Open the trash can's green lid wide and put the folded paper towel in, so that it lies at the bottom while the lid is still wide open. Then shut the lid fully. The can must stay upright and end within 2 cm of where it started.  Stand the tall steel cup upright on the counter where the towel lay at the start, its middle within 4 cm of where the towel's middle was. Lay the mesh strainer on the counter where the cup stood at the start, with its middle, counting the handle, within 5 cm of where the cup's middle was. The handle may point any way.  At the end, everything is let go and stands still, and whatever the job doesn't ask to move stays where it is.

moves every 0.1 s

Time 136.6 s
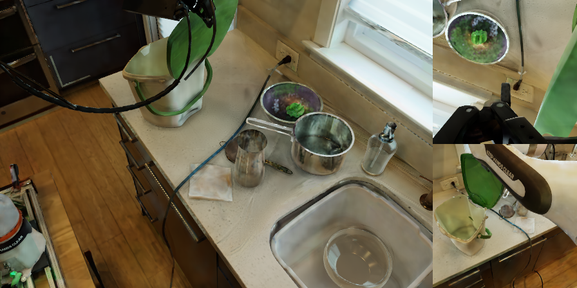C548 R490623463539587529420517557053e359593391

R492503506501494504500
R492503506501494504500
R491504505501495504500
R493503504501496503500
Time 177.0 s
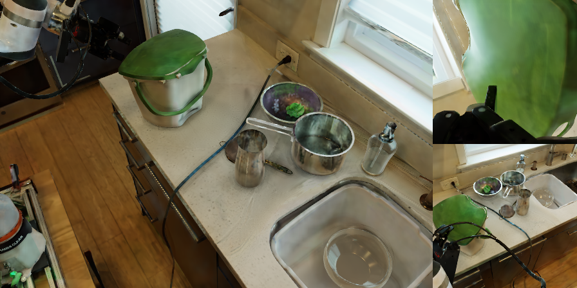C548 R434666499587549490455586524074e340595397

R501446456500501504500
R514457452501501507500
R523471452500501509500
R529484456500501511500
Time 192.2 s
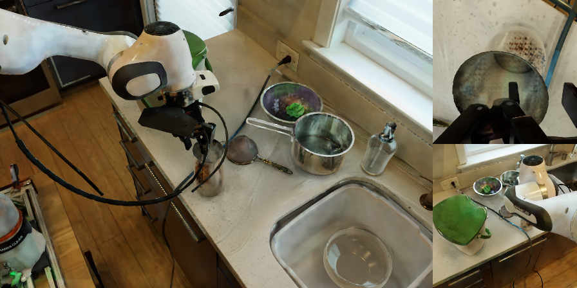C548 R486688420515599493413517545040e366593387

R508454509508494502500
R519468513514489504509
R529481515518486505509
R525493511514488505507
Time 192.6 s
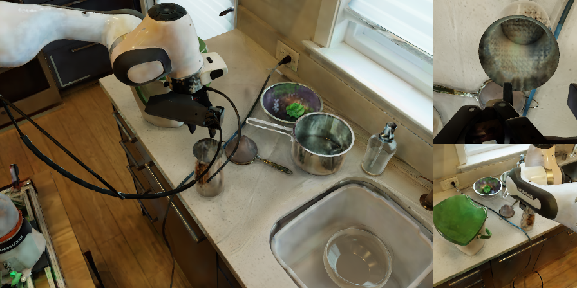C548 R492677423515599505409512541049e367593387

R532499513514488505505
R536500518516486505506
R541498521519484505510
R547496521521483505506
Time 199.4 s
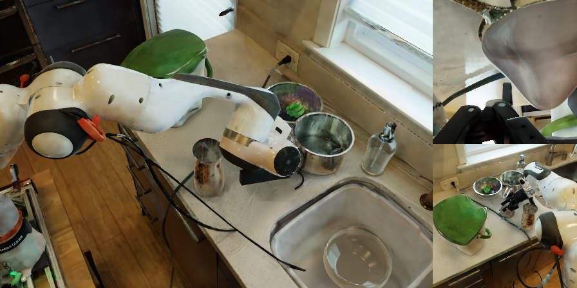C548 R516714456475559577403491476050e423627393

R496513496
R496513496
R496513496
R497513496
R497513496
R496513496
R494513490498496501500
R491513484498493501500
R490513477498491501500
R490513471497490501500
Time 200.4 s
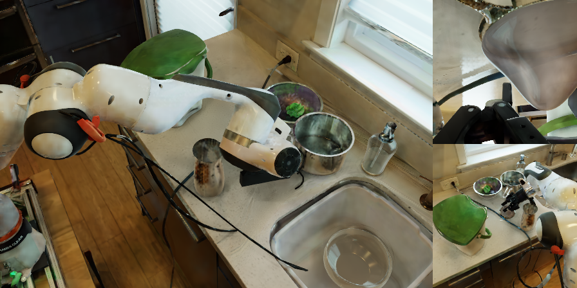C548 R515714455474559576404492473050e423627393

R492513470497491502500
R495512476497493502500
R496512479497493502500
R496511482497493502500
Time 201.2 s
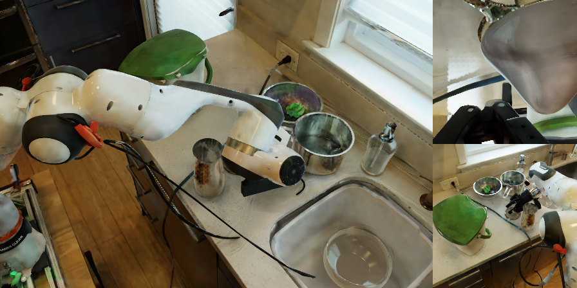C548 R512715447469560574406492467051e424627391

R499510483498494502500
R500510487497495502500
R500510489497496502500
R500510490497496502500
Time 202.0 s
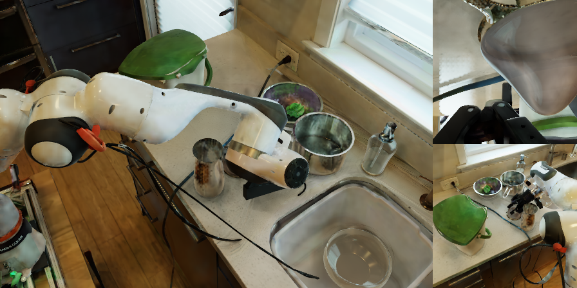C548 R512715445466560572407491463051e425629390

R502509494
R502509494
R502509494
R502509494
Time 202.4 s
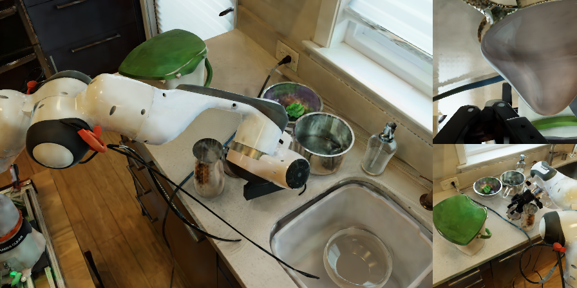C548 R512715445465559572408491463051e425629390

R502509494
R502509494
R502509494
R502509494
R502509494
R502509494
R501501497
R500493499
R502478496497500501509
R505462493497500501509
R508441490498500501515
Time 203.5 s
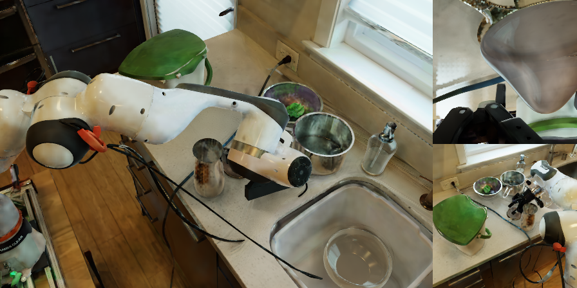C548 R512713443464561571408490462060e425629389

R510421488500501501508
R507431491500501501515
R506426490500501501508
R505425491500501502506
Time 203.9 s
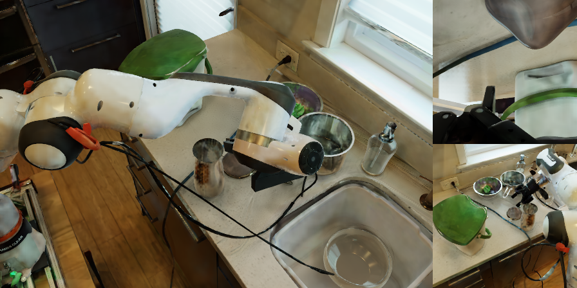C548 R515698439464561570408491462077e424627387

R505418491500501502508
R506412490500501501509
R504430494500501501508
R502450498
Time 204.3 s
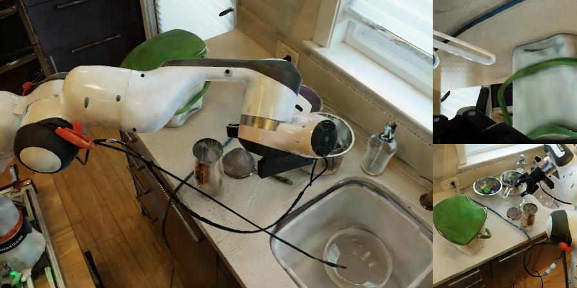C548 R517680436465562570408491462085e424627385

R499470502
R498480505
R498483505
R498483505
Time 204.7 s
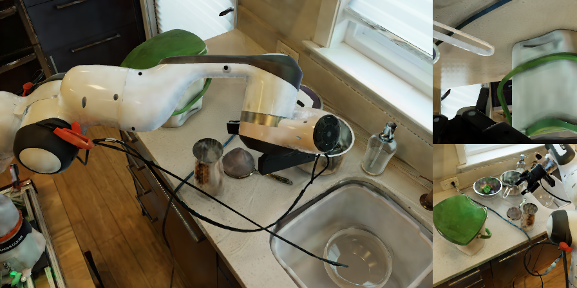C548 R517677436464562570408490462085e424627385

R499483505
R500487503
R500492502
R500497500
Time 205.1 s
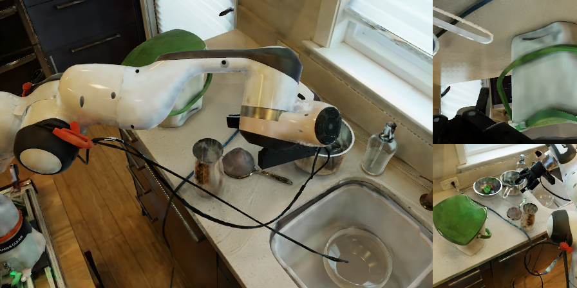C548 R517674436464562570408489462085e424627385

hold
hold
hold
R500500502
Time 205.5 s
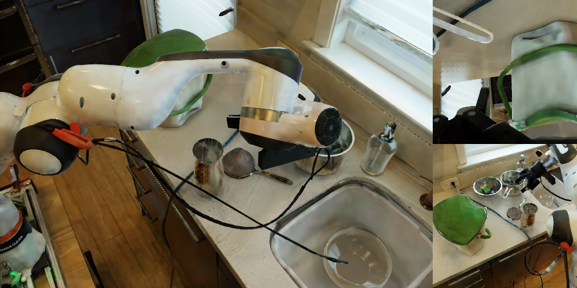C548 R517674436464561570408489463085e424627384

hold
hold
hold
hold
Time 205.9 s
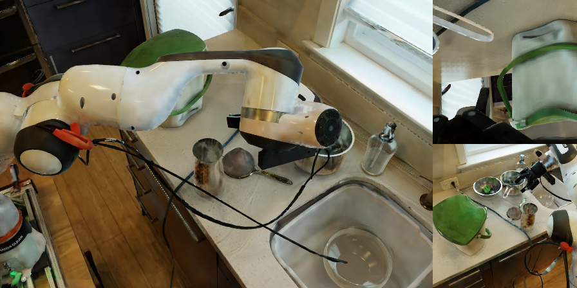C548 R517673436464561571408489463085e424627384

hold
hold
hold
hold
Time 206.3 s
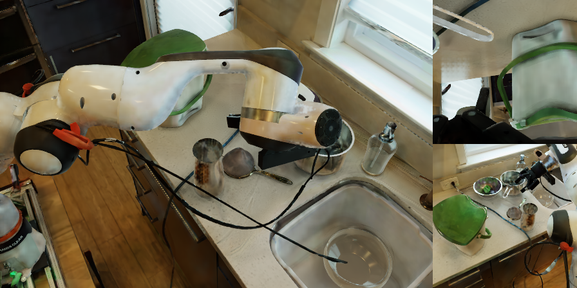C548 R517673436464561571408489463085e424627384

hold
hold
hold
hold
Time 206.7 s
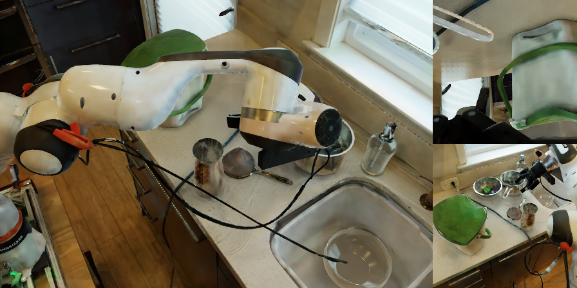C548 R517673436464561571408489463085e424627384

hold
hold
hold
hold
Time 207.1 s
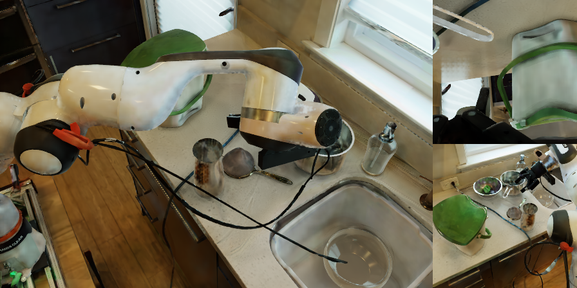C548 R517673436464561571408489463085e424627384

done
